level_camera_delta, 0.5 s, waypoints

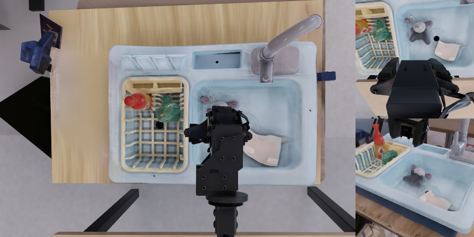R -10 591 -46, -9 99 -10, 99 8 -6, 56. Camera 739, -12 99 -3, 99 12 0

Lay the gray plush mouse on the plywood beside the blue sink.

R514577531512495503500
